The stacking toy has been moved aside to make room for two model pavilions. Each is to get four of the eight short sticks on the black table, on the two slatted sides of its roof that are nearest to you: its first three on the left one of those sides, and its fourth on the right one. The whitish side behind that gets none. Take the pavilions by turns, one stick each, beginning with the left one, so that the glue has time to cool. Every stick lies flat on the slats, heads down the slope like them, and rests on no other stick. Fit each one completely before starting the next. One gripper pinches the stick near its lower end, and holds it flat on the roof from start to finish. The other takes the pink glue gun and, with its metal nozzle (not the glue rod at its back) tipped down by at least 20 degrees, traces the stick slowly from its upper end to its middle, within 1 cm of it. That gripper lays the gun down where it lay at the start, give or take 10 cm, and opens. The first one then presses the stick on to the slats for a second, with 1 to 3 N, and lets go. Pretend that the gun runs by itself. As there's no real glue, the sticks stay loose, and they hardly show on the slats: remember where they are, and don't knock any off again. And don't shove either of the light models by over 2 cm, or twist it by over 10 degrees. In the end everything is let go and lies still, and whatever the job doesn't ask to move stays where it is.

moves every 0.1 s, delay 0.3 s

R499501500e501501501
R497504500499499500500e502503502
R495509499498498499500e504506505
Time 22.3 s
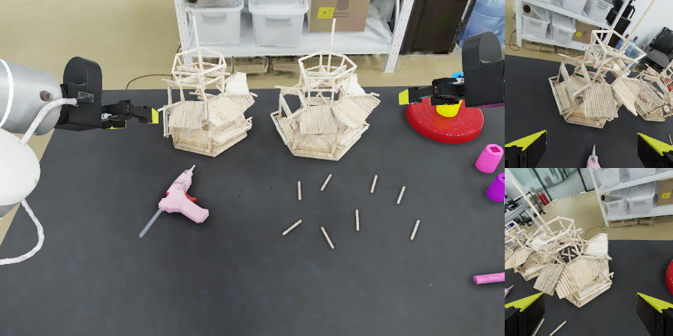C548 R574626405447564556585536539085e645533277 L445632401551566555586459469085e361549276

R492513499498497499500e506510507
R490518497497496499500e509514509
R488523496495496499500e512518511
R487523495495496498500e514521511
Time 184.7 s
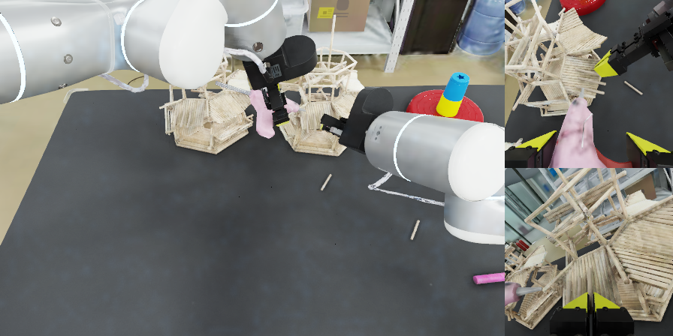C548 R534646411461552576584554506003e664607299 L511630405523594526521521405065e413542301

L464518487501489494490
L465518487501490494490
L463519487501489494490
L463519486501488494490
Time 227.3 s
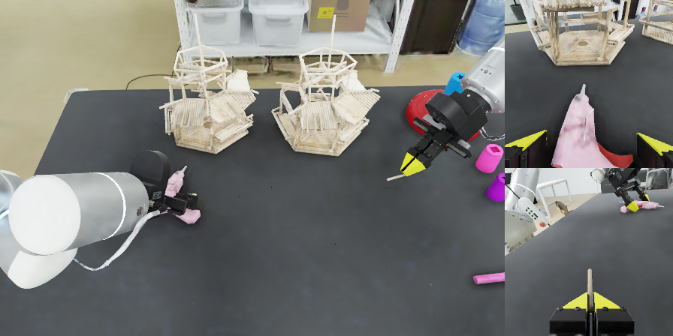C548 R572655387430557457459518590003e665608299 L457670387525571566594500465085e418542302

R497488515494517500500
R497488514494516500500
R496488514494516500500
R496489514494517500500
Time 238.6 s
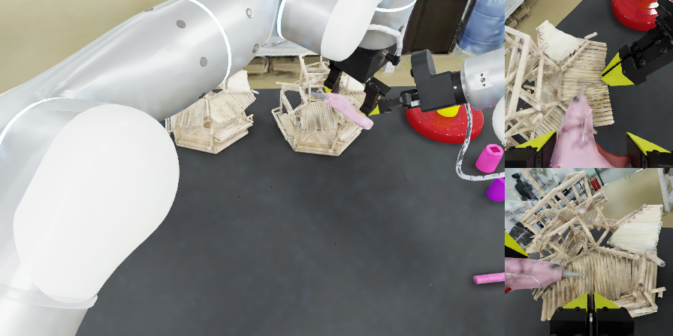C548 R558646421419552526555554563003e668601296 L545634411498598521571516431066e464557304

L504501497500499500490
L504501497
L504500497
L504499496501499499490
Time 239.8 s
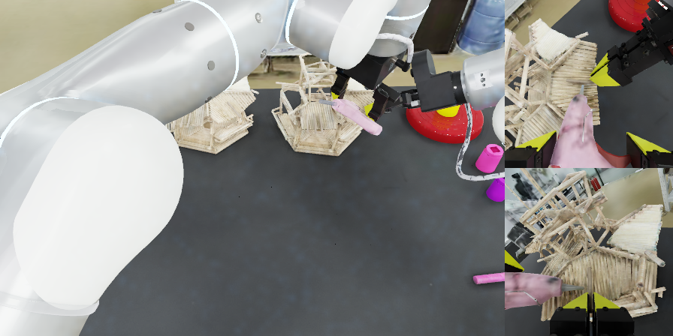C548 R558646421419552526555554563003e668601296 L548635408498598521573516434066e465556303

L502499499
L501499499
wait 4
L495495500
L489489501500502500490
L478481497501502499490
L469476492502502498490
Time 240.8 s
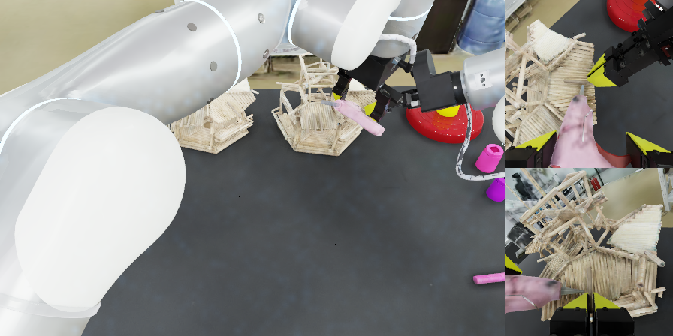C548 R558646421419552526555554563003e668601296 L548635408497598521573516434066e465555302

L463483486503500497490
L461492484504498496490
L460500480503498496490
L459509481503497496490
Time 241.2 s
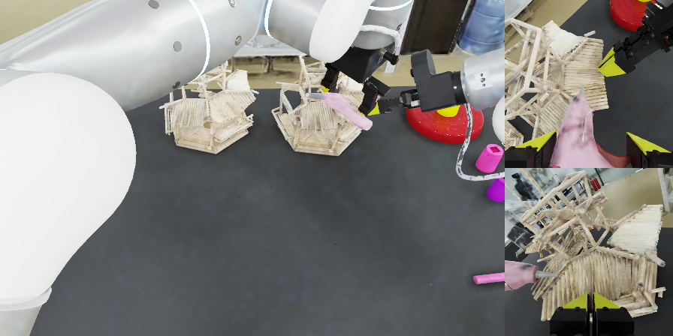C548 R558646421419552526555554563003e668601296 L541629406500597524572516433066e457547300

L460513483504496496490
L459518484503496496490
L472514488501498498490
L471514490501497497490
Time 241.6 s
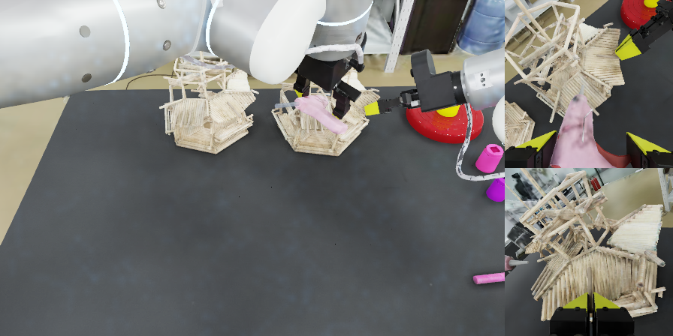C548 R558646421419552526555554563003e668601296 L528627401507595531576516437066e442535294

L470514491504496495490
L461519488504495495490
L469517491501497498490
L471516490502497498490
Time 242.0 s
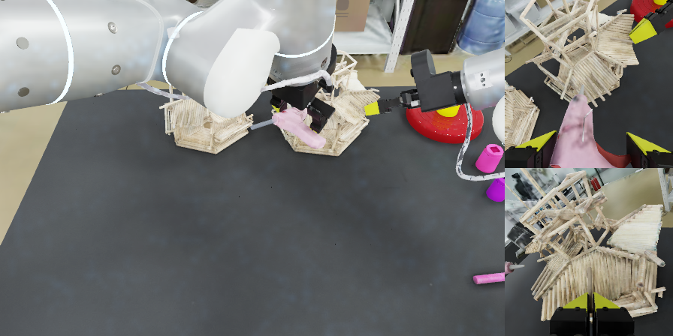C548 R558646421419552526555554563003e668601296 L519631397511592537579514441066e432531291

L471514491505497495490
L462520487504496495490
L469517491501496498490
L470516491501497498490
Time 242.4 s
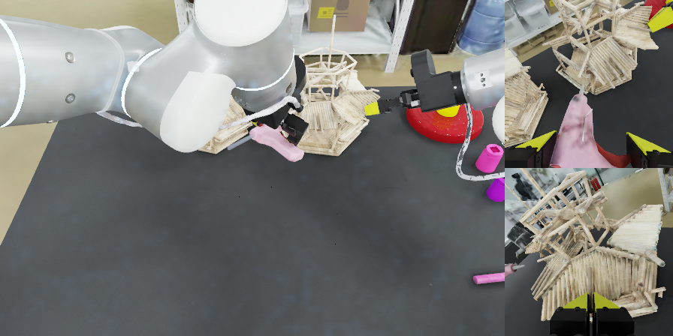C548 R558646421419552526555554563003e668601296 L509636394515589543583512445066e425529289

L471513491504497496490
L461520488504495495490
L470517491502496498490
L471517492501497498490
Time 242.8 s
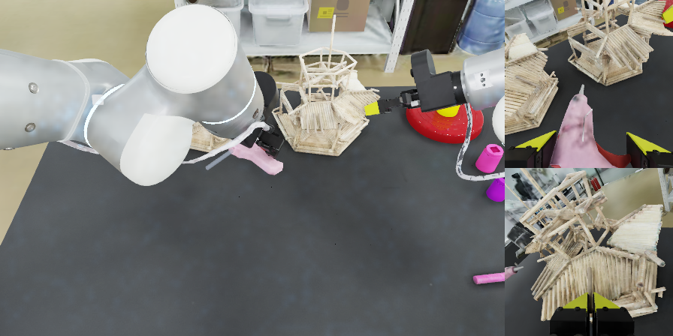C548 R558646421419552526555554563003e668601296 L499640391519585549586510450066e418528287

L471514492504497495490
L461521490504495495490
L469519492501496499490
L472519494501497499490
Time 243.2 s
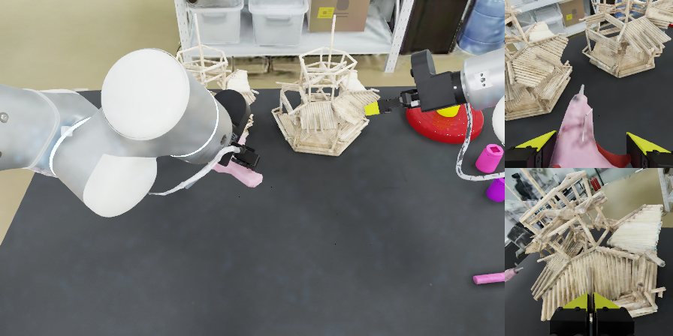C548 R558646421419552526555554563003e668601296 L489645388522581554588507454066e414528287

L473519496503497497490
L463528494503496497490
L472523495501497499490
L473525498500498500490
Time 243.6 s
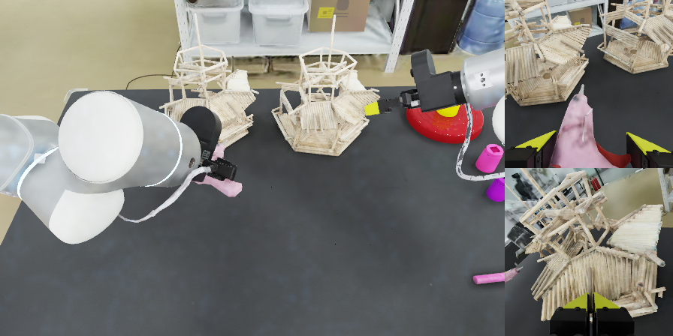C548 R558646421419552526555554563003e668601296 L479649386524577560591504459066e413529288

L477523501502498498490
L472528502
L476524501500499501490
L482517503501499500490
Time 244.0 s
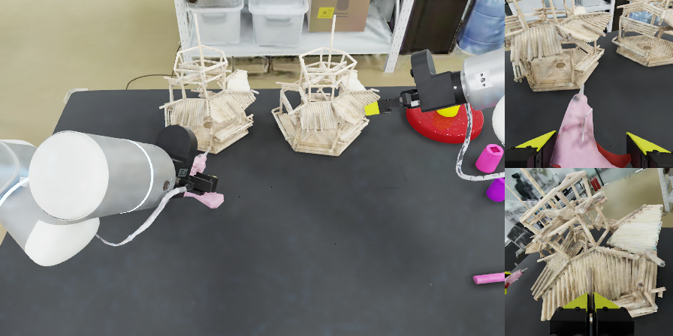C548 R558646421419552526555554563003e668601296 L470656385525573563593501462066e414532292

L485515503501499500490
L487514502501499500490
L488511502
L490510501
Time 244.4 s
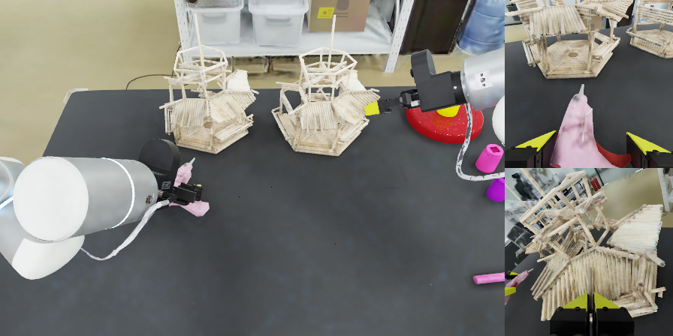C548 R558646421419552526555554563003e668601296 L463663386525572565593500464066e415537297

L492508502
L494506501500500500490
L496506501
L497506501e507505505
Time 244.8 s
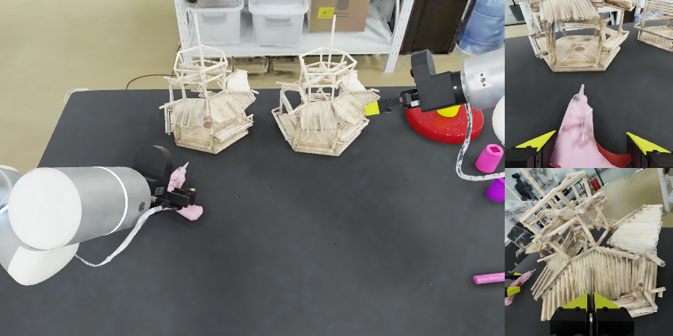C548 R558646421419552526555554563003e668601296 L459667386525571566594500465066e417539300

L498507501e509506506
L497504503
L498503501501500500521
L499502501501500500521
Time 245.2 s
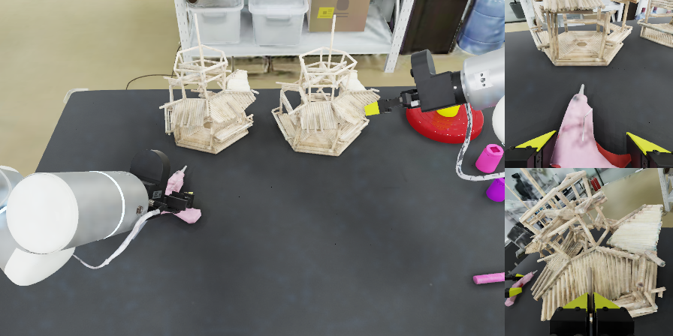C548 R558646421419552526555554563003e668601296 L458669386525571565594499465066e417541301

L498502500500500501517
Le497501501
hold
L500502499
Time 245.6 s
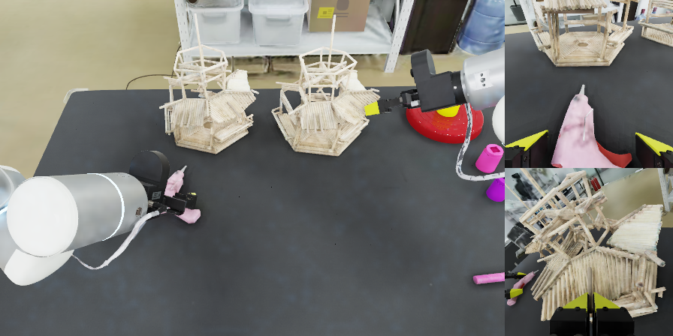C548 R558646421419552526555554563003e668601296 L458670387525570566594499465083e419542302

L500501499
hold
hold
hold
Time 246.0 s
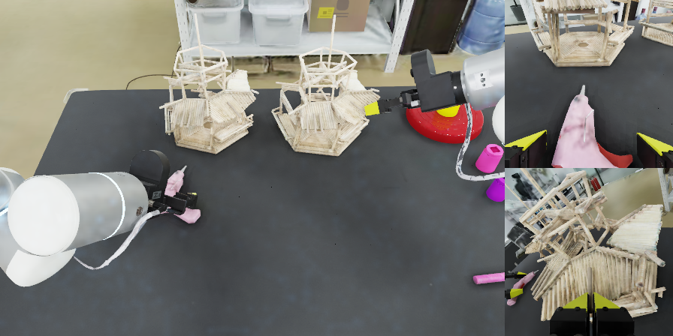C548 R558646421419552526555554563003e668601296 L457669387525571566594500465084e419542302

hold
hold
hold
R500500500500499499500
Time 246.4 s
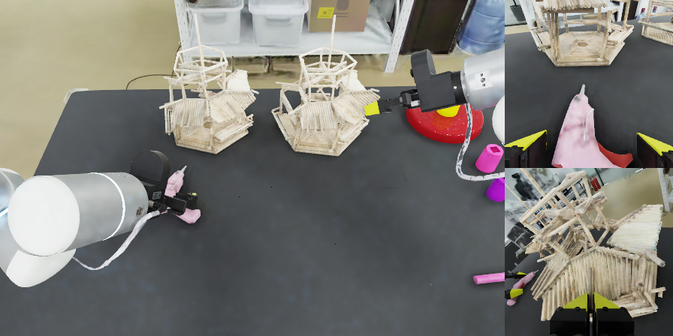C548 R558646421419552526555554563003e668601296 L457670387525571566594500465084e419542302

R500500500499498498500
R501499501498498498500
R501498502498498498500
R501498502498498497500
R501498501498498497500
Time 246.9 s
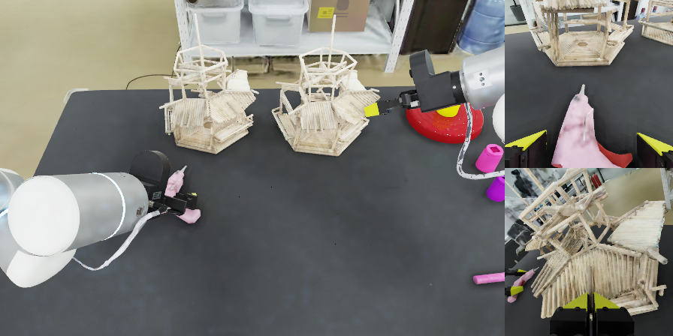C548 R558647421419554524555554564003e667601297 L457670387525571566594500465084e419542302

R501498501498498497500
R501498502498498497500
R502498502498498497500
R502498502498498497500
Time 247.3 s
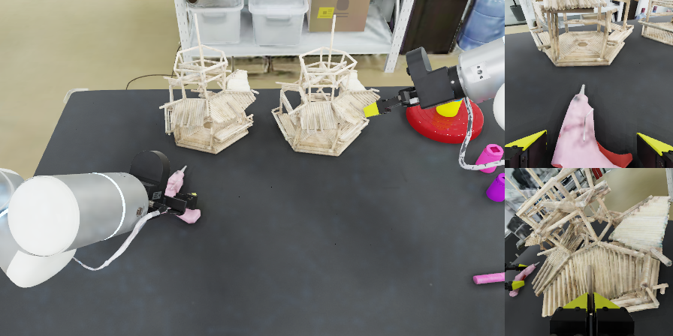C548 R558647420420557519554554564003e666599298 L457670387525571566594500465084e419542302

R502498502498498497500
R501498502498498497500
R501498502498498497500
R501498502497498497500
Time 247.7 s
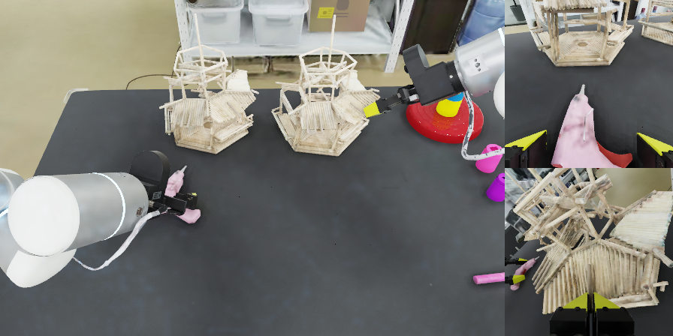C548 R558647420422561515554554564003e664598299 L457670387525571566594500465084e419542302

R501499501497498497500
R500499502498498498500
R500499501498498498500
R500499501498498497500
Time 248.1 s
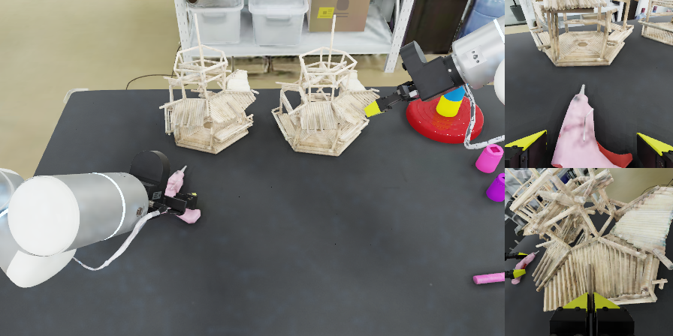C548 R558647420424565510555554564003e662596301 L457670387525571566594500465084e419542302

R500499501498498497500
R500499501498498497500
hold
R500499502
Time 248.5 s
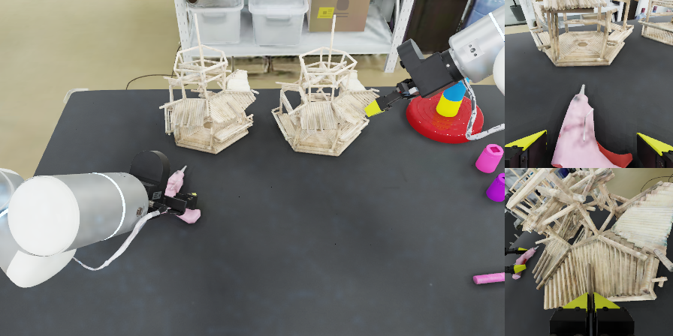C548 R558647420427568506555554564003e660595303 L457670387525571566594500465084e419542302

hold
hold
hold
hold
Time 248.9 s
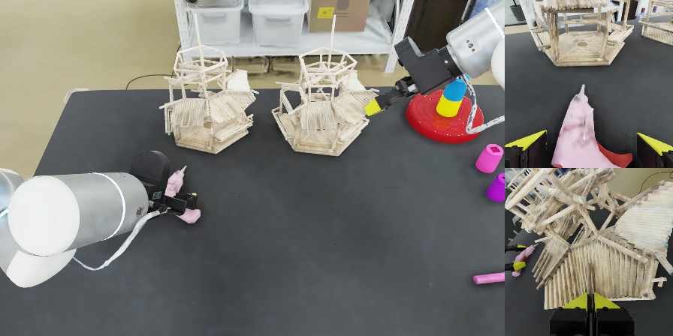C548 R559646421428569504555554564003e659594304 L457670387525571566594500465084e418542302

R499500500499500500514 L499494499
R499500499499500500507 L499488498
R499499499 L498476496
R499498499 L499467495
R504495498 L497463491
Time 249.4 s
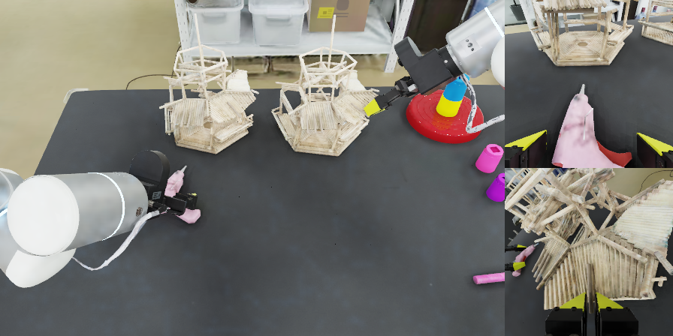C548 R558646421428569503555554564010e658594304 L457669386525571566594500465084e417541301

R509491498 L496464486
R521489491 L495475485
R528490486 L497484488
R524493488 L497493493
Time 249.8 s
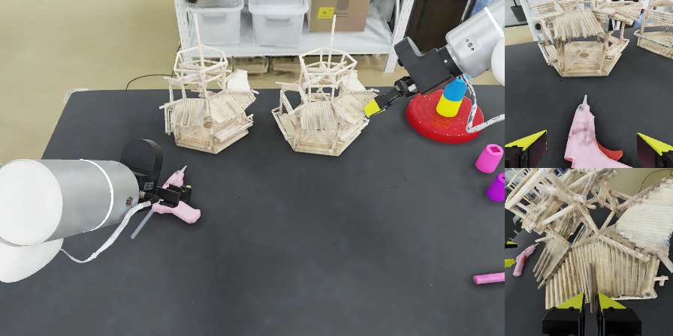C548 R559646420428569503555554563011e659593303 L456659383524571566594500465084e410534293

R519492489501500500540 L498497497
R514490489501499500540 L498499499
R514489489500500500540
R513490492500500500540
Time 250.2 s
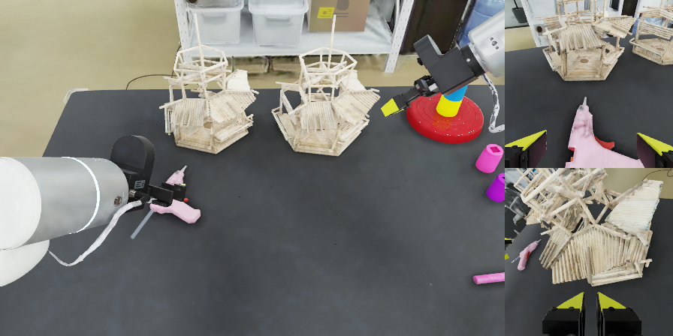C548 R567643416428569503555554563017e664591298 L455653379525571566594499465084e406530287

R511492493500500500529
R507494495500500500514
R506495496
R505495496
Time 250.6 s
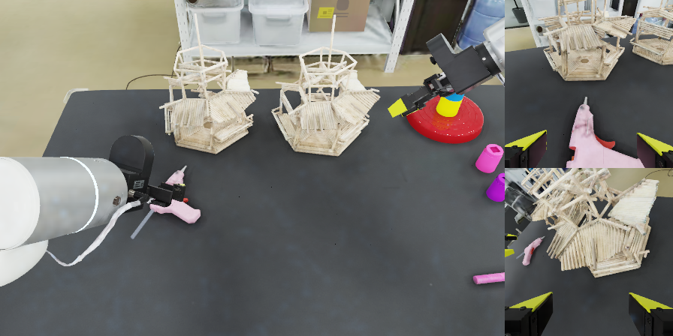C548 R571640413428569503555554564076e667589295 L455653379525571566594500465084e405529286

R505494497
R505494497
R504495497
R504495497
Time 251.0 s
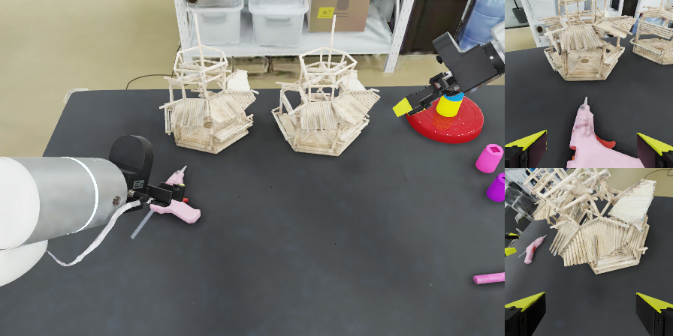C548 R573639411428569503555554564084e669588293 L455653379525571566594500465084e405529286

R503497497
R502498498
R501499499
hold
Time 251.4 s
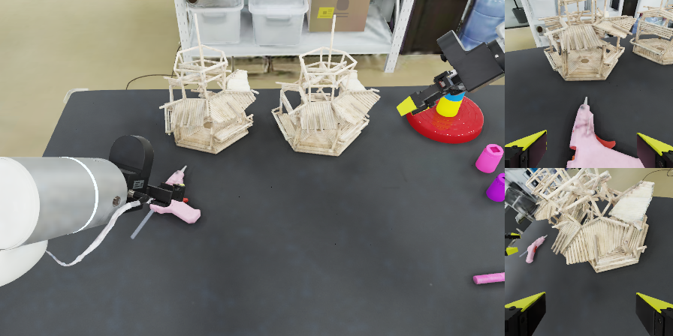C548 R574637410428569503555554564084e669587292 L455653379525571566594500465084e405529286

hold
hold
hold
hold
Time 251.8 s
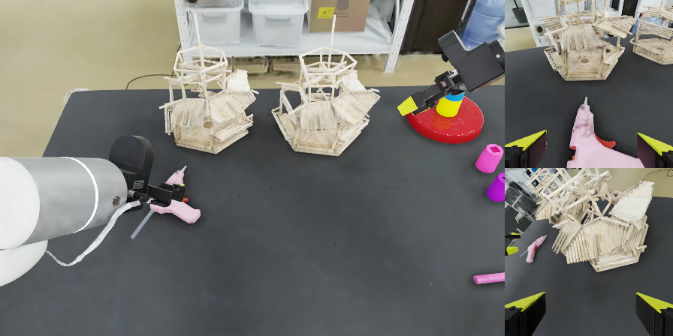C548 R574637410428569503555554564084e670587292 L455653379525571566594500465084e405529286

hold
hold
hold
hold
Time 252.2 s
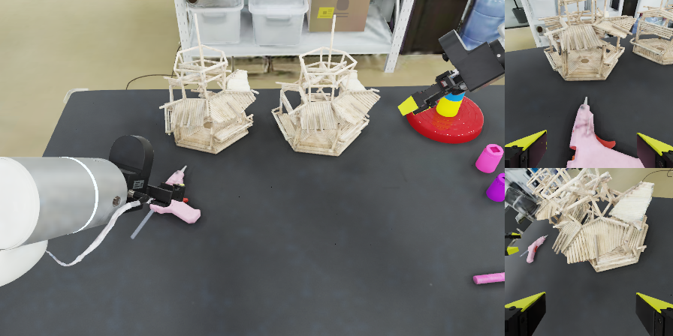C548 R575637410428569503555554564084e670587292 L455653379525571566594500465084e405529286

hold
hold
hold
hold
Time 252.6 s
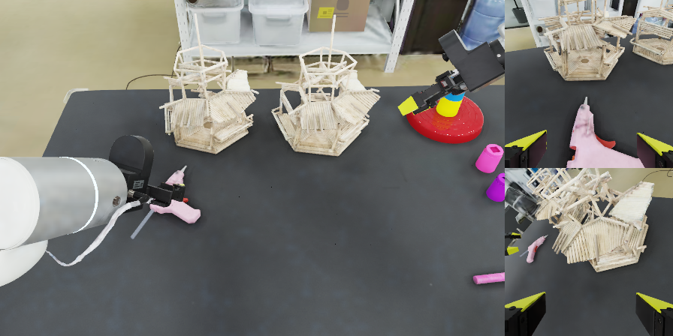C548 R575637410428569503555554564084e670587292 L455653379525571566594500465084e405529286

done
